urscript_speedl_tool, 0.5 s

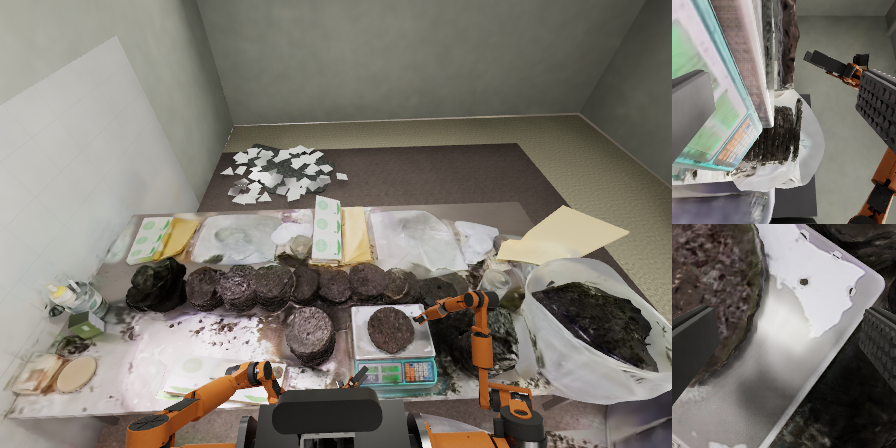R 324 1181 582, -28 91 30, 79 4 61, 72. L 83 1234 377, 71 0 71, 0 -100 0, 72. Camera 1447, -2 73 69, 100 3 0

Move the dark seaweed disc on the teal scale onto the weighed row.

speedl(in_tool([0.064, 0.054, 0.080, 0.07, 0.19, -0.44]), a=5) # right
rq_move(2) # right
speedl(in_tool([0.000, 0.000, 0.000, 0.00, 0.00, 0.00]), a=5) # left
rq_move(1) # left
